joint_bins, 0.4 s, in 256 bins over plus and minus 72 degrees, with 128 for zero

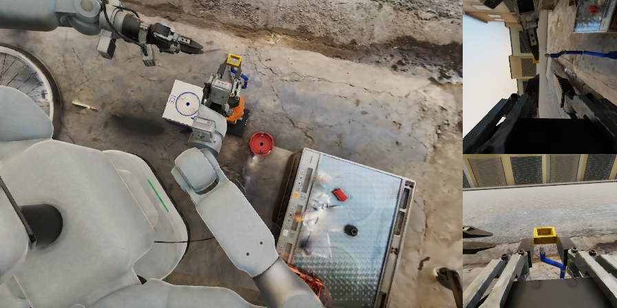R joints 29 54 -68 128 94 -1 53, 491 120 633, 77 61 -20, 62 -78 0, 33. L joints 35 18 21 -123 12 -25 -25, 442 208 621, 65 -75 -10, -8 6 -99, 22. Camera 319 -126 1253, 6 9 -99, 83 -56 0

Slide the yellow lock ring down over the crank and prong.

125 132 119 126 114 127 132 0 128 128 128 128 128 128 128 56
